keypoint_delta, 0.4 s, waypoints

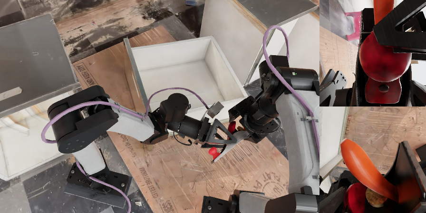R 226 619 300, -19 98 7, 59 17 -79, 56. L 194 644 269, 92 7 -37, -2 -97 -25, 78. Camera 991, 0 86 52, 100 0 0

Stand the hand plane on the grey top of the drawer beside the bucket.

R500500503523506469476492533 L505493501500491503504500505
